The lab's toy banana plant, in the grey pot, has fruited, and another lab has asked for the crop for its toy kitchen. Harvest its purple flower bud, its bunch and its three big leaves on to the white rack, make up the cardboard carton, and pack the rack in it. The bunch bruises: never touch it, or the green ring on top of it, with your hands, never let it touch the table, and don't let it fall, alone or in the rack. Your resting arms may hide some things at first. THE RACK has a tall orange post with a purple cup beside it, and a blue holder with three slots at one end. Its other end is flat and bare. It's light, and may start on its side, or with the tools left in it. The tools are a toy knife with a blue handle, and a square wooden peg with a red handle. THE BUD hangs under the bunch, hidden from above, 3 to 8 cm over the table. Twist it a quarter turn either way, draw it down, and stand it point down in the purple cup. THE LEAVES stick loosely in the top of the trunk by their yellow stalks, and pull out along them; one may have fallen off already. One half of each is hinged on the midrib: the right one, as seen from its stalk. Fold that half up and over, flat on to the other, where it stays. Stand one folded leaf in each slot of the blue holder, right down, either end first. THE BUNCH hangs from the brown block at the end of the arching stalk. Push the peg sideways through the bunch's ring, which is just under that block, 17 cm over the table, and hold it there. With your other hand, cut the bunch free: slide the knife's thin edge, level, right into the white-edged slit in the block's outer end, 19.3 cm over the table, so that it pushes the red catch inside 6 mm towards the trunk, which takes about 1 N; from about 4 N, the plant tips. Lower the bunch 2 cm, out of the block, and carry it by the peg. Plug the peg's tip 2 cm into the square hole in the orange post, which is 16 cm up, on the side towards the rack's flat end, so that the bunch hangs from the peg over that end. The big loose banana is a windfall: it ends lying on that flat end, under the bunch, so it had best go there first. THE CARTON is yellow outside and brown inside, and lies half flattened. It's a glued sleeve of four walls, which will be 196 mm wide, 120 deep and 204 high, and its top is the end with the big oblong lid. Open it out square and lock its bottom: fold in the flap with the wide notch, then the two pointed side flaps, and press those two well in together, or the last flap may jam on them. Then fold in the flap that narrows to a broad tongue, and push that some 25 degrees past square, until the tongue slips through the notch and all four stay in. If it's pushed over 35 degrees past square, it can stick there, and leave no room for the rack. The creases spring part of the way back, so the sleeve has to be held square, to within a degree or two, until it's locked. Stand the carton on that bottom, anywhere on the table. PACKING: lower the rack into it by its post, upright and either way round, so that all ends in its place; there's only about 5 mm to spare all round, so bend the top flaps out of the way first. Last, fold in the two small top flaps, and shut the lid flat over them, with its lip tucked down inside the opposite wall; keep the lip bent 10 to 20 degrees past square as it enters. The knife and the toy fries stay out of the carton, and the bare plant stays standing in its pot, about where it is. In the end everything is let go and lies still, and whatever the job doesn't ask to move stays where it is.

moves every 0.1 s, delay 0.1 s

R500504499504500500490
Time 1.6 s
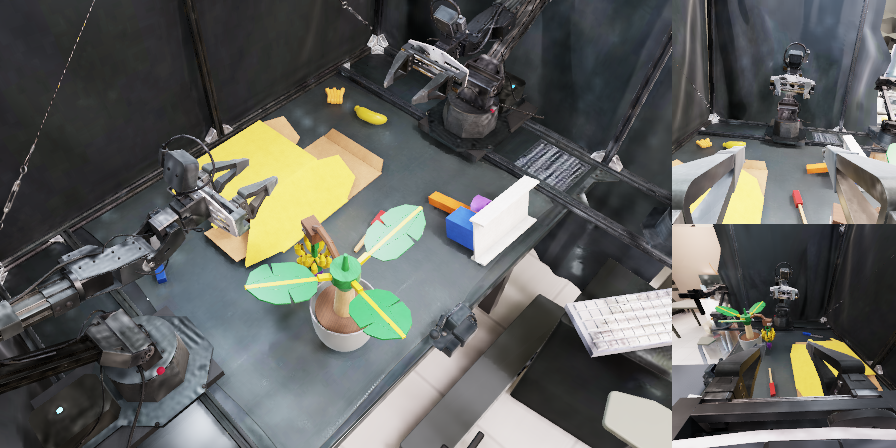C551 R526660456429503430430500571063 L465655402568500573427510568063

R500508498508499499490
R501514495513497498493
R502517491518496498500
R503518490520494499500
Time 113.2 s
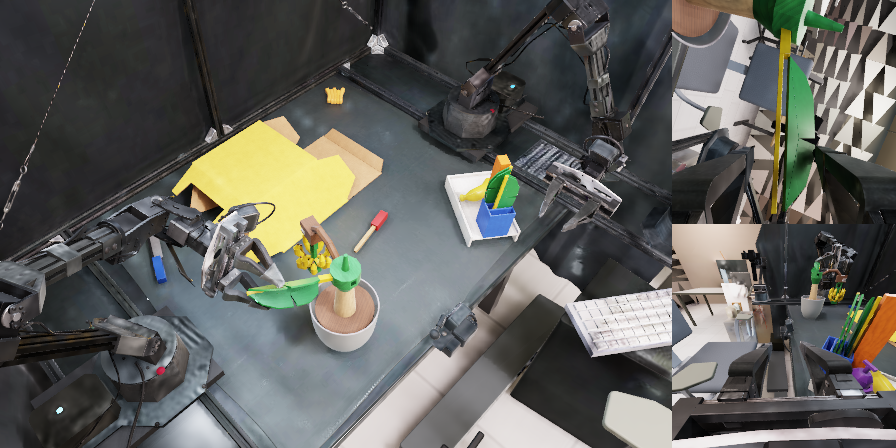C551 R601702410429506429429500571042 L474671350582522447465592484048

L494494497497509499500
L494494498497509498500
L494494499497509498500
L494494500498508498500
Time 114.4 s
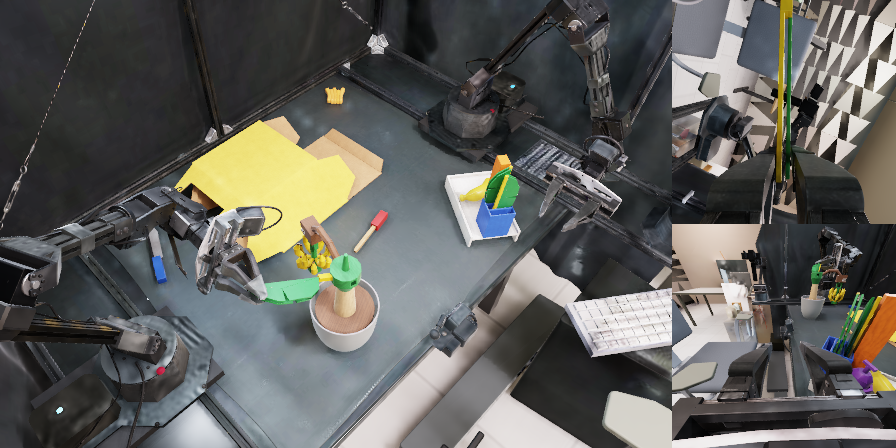C551 R601702410429506429429500571042 L470668347572516432464592484008

L501500502
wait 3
L499498500
L498497500
L496496499499500500494
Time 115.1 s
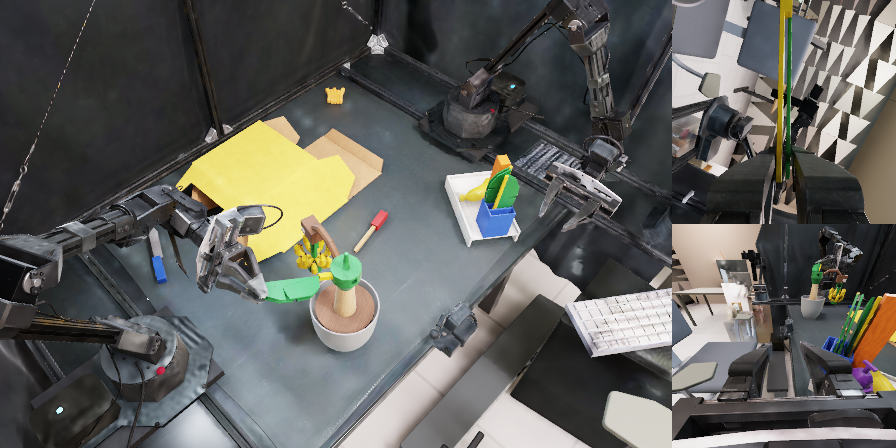C551 R601702410429506429429500571042 L470668348572516432464592484008

L494496498
L490495496
L487494494
L485493493
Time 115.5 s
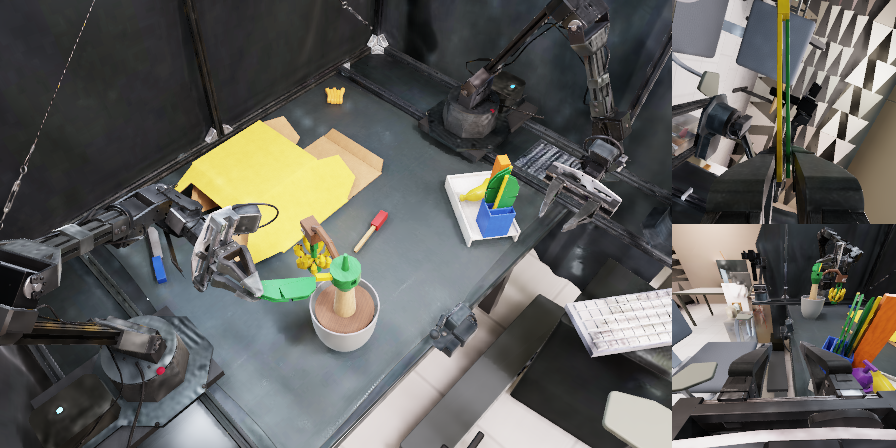C551 R601702410429506429429500571042 L468666347572516433464592483008

L485494492
L487496492
L488497491
L490494496499501503494
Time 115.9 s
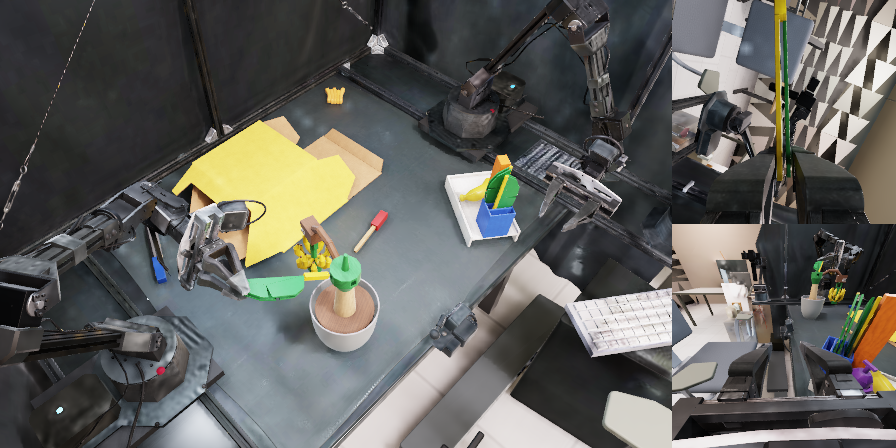C551 R601702410429506429429500571042 L464664346573516433465592484008

L493489501500501505494
L500474517504499510494
L506462530508497515494
L514455537508494517494
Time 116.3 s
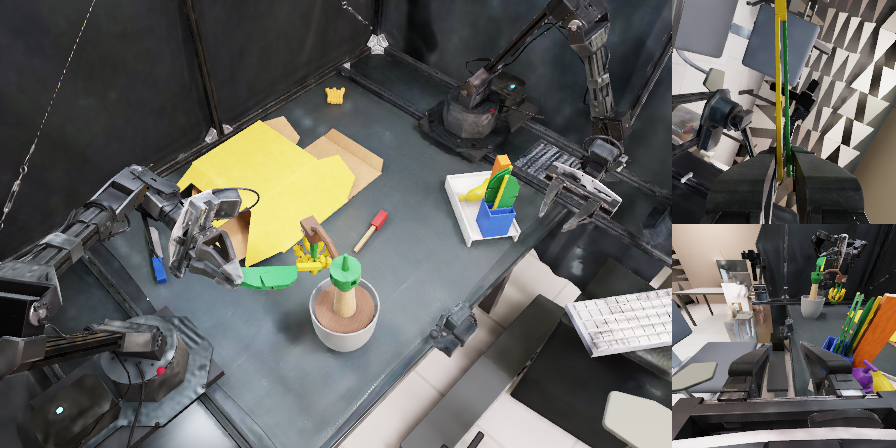C551 R601702410429506429429500571042 L463658350572523435458589485008

L519455538507492518494
L525459538503490517494
L529462538501488516494
L530470532499488513494
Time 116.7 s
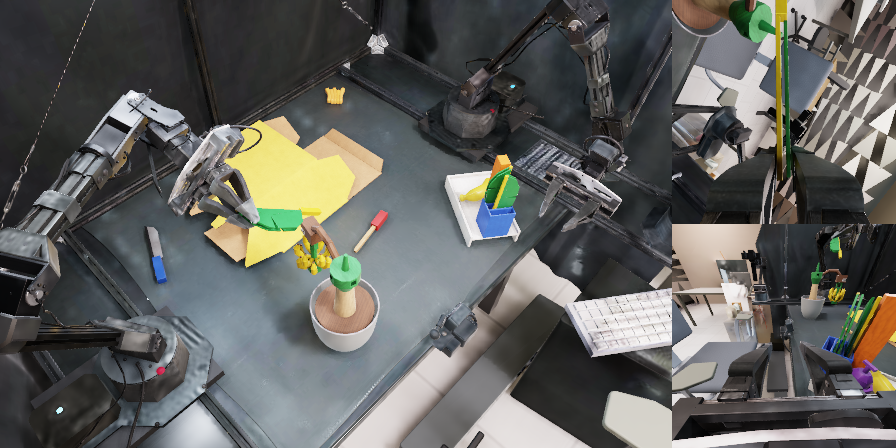C551 R601702410429506429429500571042 L469643365572542445441579483008

L530477528498488511494
L528482524497489509494
L530486523496489508494
L532489522495489507494
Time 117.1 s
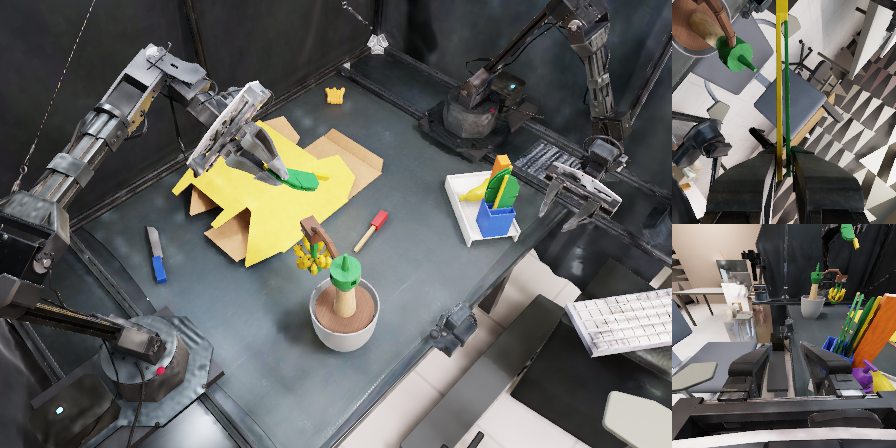C551 R601702410429506429429500571042 L479635376574550455434569470008

L533490521495489507494
L534492521494489506494
L536494520494489506494
L536496519494489505494
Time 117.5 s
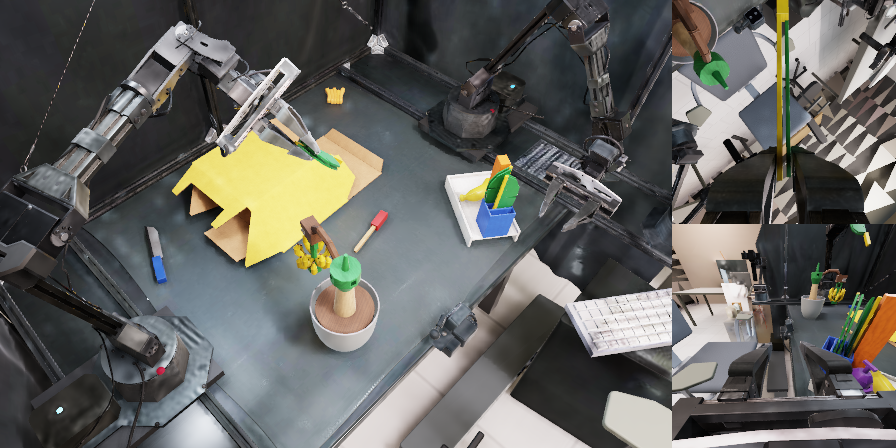C551 R601702410429506429429500571042 L490632385575553461434560455008

L538498517494489505494
L538499516494489504494
L539500515494489504494
L526499508497493503494
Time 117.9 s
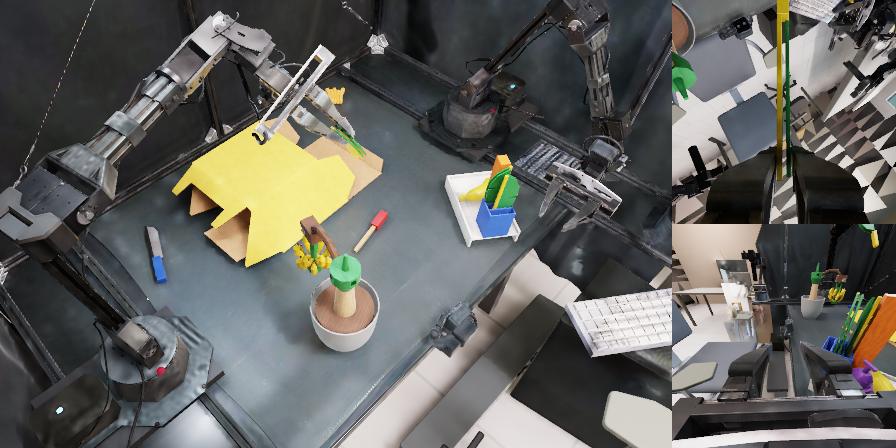C551 R601702410429506429429500571042 L503633393577555467438551441008

L527501506496493503494
L531502508495491503494
L538504510494490503494
L527501504497493501494
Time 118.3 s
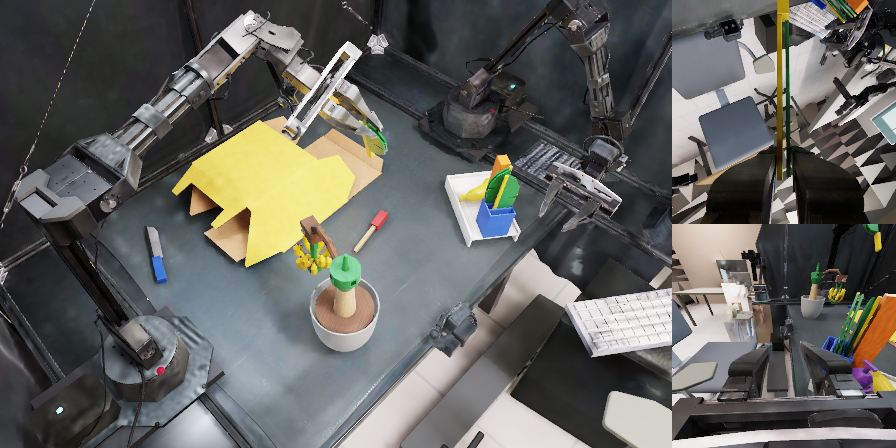C551 R601702410429506429429500571042 L513635398578556472443544431008

L528501504496493501494
L532502506495491501494
L538505506494490502494
L528501502497493501494
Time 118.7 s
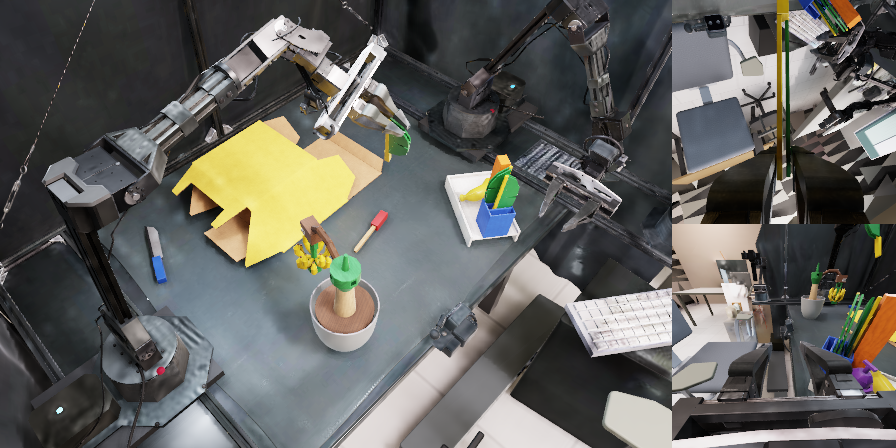C551 R601702410429506429429500571042 L524638403579556476450537422008

L528502501497493501494
L532503503496491500494
L538506504495490500494
L528502499497493500494
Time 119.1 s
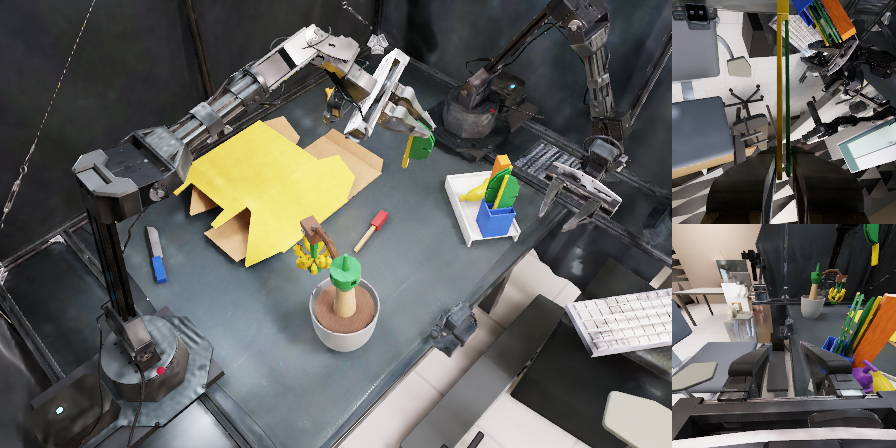C551 R601702410429506429429500571042 L534642406580557481458530414008

L528502499497493500494
L531503500496491499494
L537506502495489499494
L527501498497493499494
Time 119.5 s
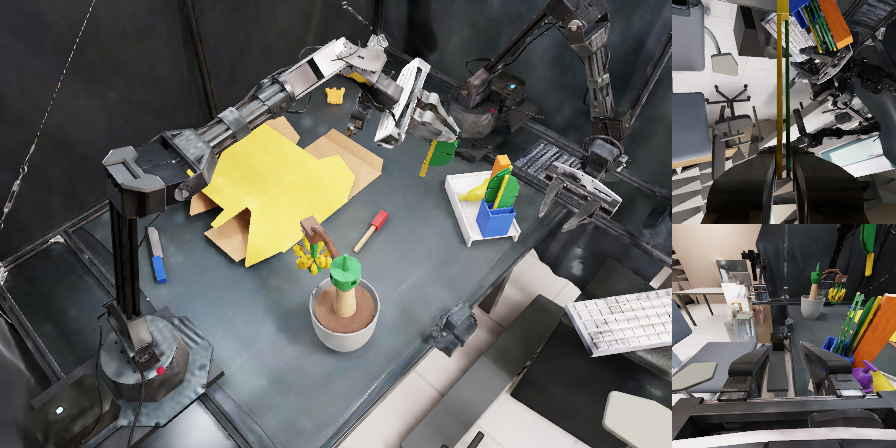C551 R601702410429506429429500571042 L545647409581556486468524408008

L528500497497493498494
L531501499496491497494
L537504501495489497494
L528499496497492497494
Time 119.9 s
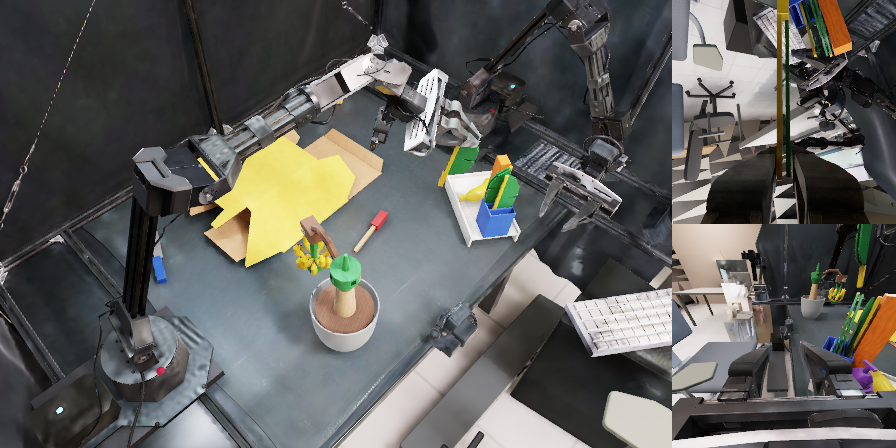C551 R601702410429506429429500571042 L556652412583556492479517404008

L528499496497492497494
L531499499496490496494
L536502501495488495494
L539503500495488493494
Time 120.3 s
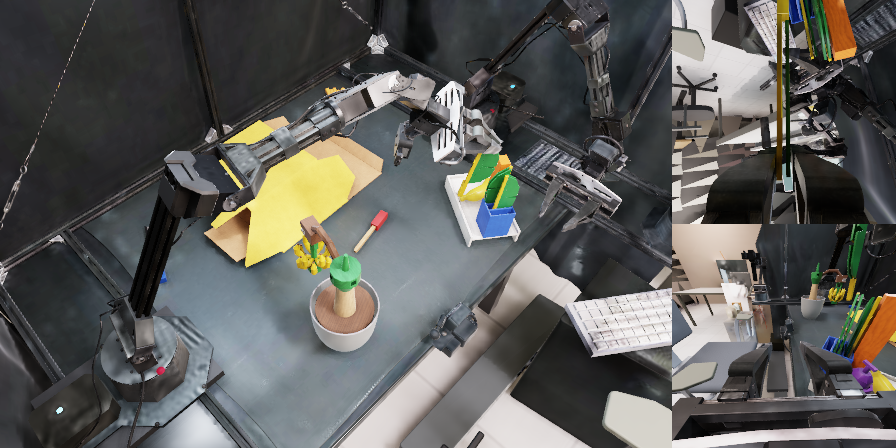C551 R601702410429506429429500571042 L566658414584554498491510401008

L539502500494487492494
L533498500495489493494
L527495501497490493494
L522492502498492492494
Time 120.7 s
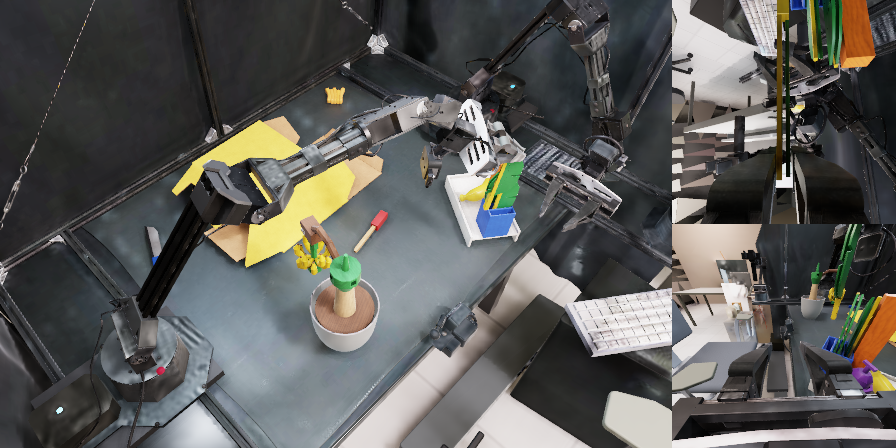C551 R601702410429506429429500571042 L578665417586550507507502400008

L518490502498493492494
L514487499499495494494
L508486497500497495494
L504485496501499496494
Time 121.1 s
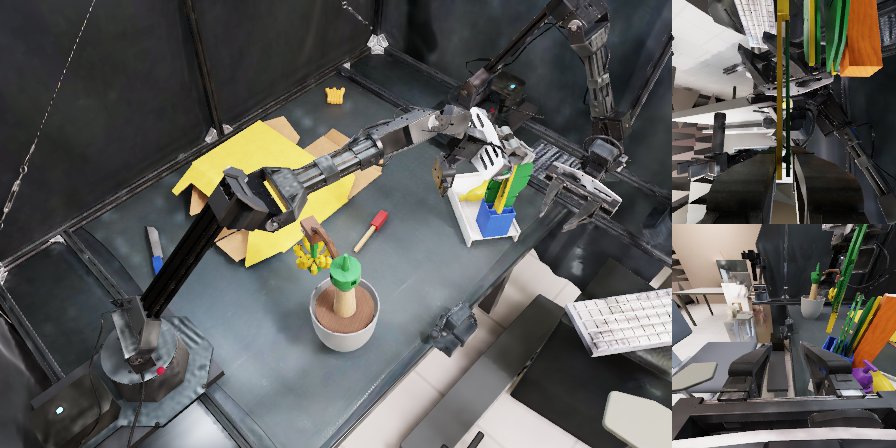C551 R601702410429506429429500571042 L584669421588547513515498401008

L502486497501500496494
L501489498
L500489500
L499490502
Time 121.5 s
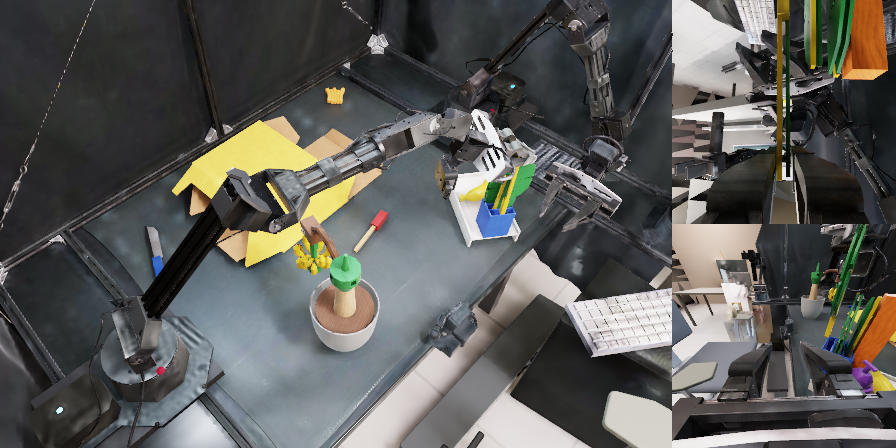C551 R601702410429506429429500571042 L585670421588545512515497401008

L498488502
L498485502501499498494
L498484500
L498484499
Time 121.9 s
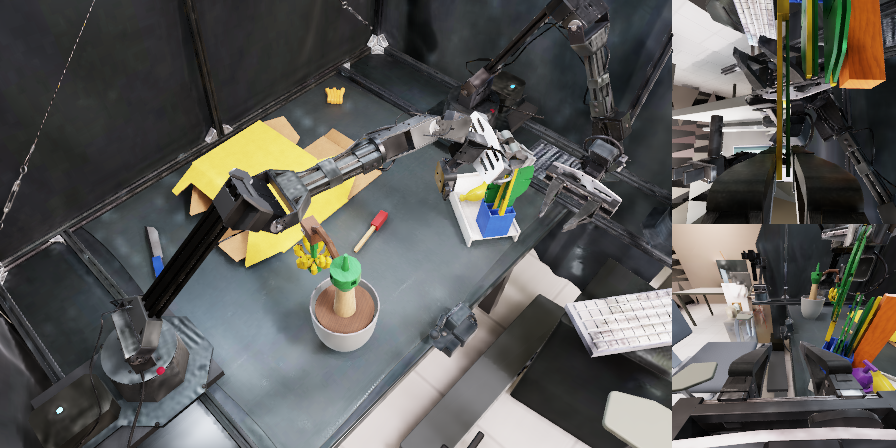C551 R601702410429506429429500571042 L585672422588545512515497401008

L498483499501499498494
L498483499501499498494
L498483499501499498494
L498484498
